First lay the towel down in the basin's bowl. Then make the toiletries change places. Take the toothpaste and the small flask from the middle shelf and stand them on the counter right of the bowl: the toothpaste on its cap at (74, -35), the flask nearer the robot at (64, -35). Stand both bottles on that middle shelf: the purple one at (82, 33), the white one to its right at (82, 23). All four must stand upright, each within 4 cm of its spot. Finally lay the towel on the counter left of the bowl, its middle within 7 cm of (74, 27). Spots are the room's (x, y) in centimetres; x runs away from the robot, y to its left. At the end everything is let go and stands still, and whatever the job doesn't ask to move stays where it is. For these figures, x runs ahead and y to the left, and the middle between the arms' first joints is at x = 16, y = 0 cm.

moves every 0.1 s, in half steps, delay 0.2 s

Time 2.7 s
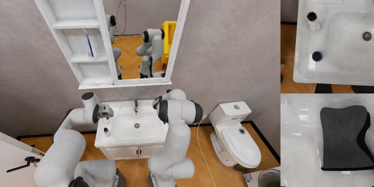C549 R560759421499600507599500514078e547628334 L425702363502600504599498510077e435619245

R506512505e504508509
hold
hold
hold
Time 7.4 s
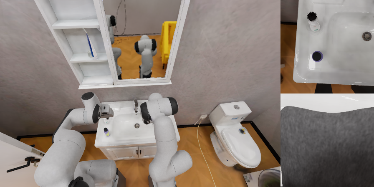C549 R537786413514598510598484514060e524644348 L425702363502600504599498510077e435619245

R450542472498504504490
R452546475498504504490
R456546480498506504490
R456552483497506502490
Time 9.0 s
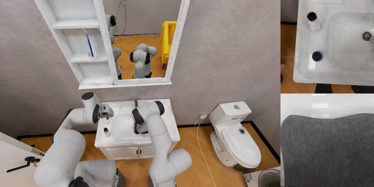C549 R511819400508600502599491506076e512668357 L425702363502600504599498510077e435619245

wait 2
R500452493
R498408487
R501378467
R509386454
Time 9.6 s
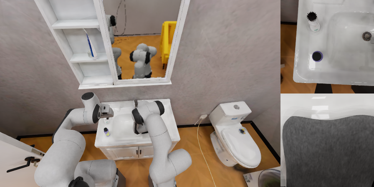C549 R511814400509600503599491506078e512664355 L425702363502600504599498510077e435619245

R511442467
R506484488
R501508502
R501506502
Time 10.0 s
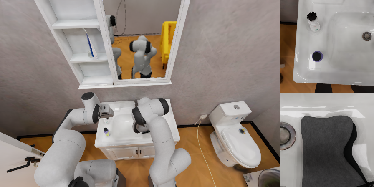C549 R512796394509600503599491506078e513646345 L425702363502600504599498510077e435619245

hold
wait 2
R509492506e506494498
R535470521502506499500e521478492
R576436541502512496500e543456481
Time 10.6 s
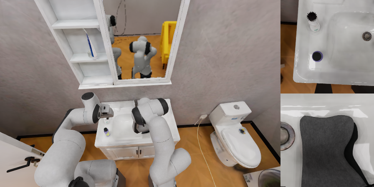C549 R512797394509600503599491506078e514646346 L425702363502600504599498510077e435619245

R617404553502520496500e568434468
R651380552502524496500e582422453
R679364536502530496500e589420436
R702352510502534496500e593418413
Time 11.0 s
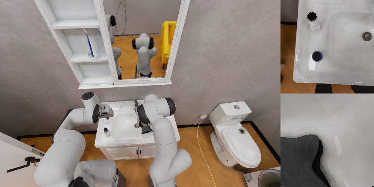C549 R530782404511599504599489495078e523638341 L425702363502600504599498510077e435619245

R714346476502538496500e595420392
R719348438502542499500e590430371
R711358402500544503500e577442358
R691374372499544506500e563458348
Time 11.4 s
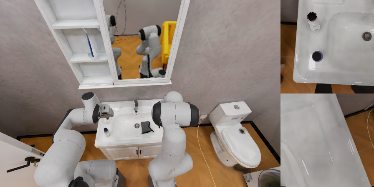C549 R573751404514599503594487467078e541622322 L425702363502600504599498510077e435619245

R666394351500542507500e546474346
R635418338500538510500e532488349
R601440343501534512500e520502357
R575454357501530512500e506510375
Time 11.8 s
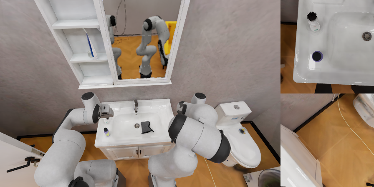C549 R612727377510600500579492439078e553614293 L425702363502600504599498510077e435619245

R549470380501524509500e498514398
R529484410500516507500e495514427
R515492449501510504500e495510459
R504498482e499504486
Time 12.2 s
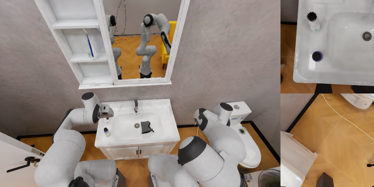C549 R627718349501600500565499424078e555615269 L425702363502600504599498510077e435619245

hold
hold
hold
hold
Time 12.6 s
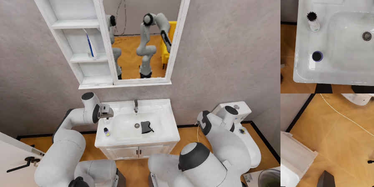C549 R628717345499600500563501422078e555616264 L425702363502600504599498510077e435619245

L499492506503502500500e496500498
L499470523511504505500e486502495
L501434546522508506500e469504491
L504400564531512509500e449508487
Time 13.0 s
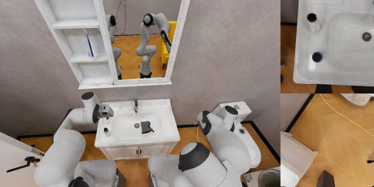C549 R628717345500600500562500422078e555616264 L425701364501600506600498509077e434619245

L505374575539514509500e435510488
L504352581546514509500e421512493
L502332582552514507500e411514500
L496320577554512503500e403518509
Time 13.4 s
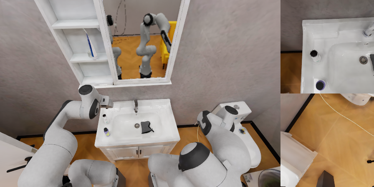C549 R628717345500600500562500422078e555616264 L426679378496595531600504500077e425621243

L490316571554512500500e399520521
L482322567554510496500e399522534
L474334563551508493500e401524544
L465352557547506490500e407526552
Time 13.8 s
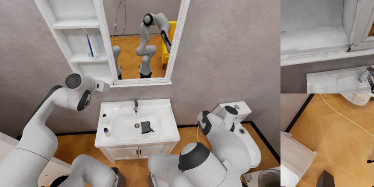C549 R628717345500600500562500422078e555616264 L425640393499575566600507493077e406624245

L461374555543506491500e416526561
L461398552536504491500e427524563
L465426550529504492500e443522561
L470444544523502494500e455518554
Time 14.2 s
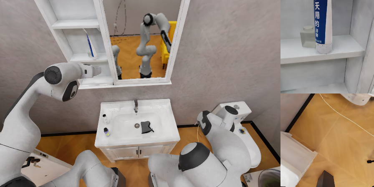C549 R628717345500600500562500422078e555616264 L418611405507549587599503491077e389629254

L477464534515502494500e469514542
L488480521508500497500e482510526
L497492510e493504510
hold
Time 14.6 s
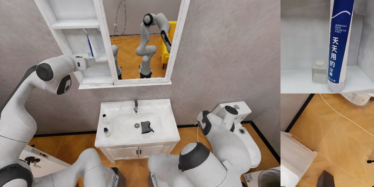C549 R628717345500600500562500422078e555616264 L412600413510535593599500489077e381633264

hold
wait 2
L517502520513494498493
L533504543526488498493
L542510561529486499488
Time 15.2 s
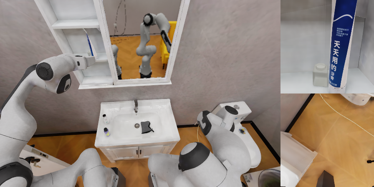C549 R628717345500600500562500422078e555616264 L412599414510533594599500490077e382632266

L534508561524486500500
L515494534514492499500
L503498532507496500500
L498500531
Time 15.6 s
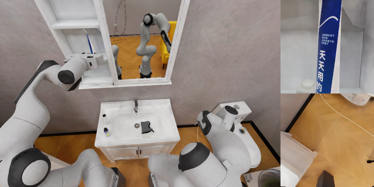C549 R628717345500600500562500422078e555616264 L420601424502517599600500498064e395622271

L498500541504498499500
L508502531
L501498522
L494498516
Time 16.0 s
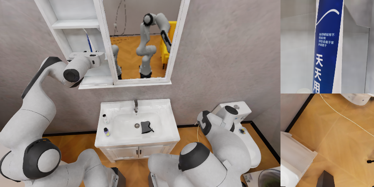C549 R628717345500600500562500422078e555616264 L420601431500514599600500500064e402618276

L496500518
L502500520
L501498519
L497498517
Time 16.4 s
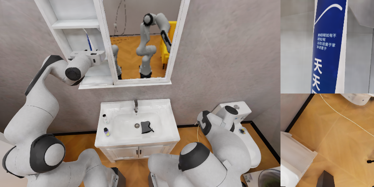C549 R628717345500600500562500422078e555616264 L420601434500514599600500500064e404618280

L497498517
L500500510
L499498506500500500460
L498498501500500500460
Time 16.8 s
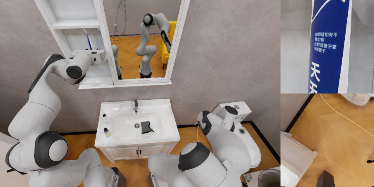C549 R628717345500600500562500422078e555616264 L420601437500514599600500500064e405617283

L498500501500500500460
L500500500500500500468
L500500500500500500468
L500500500500500500468
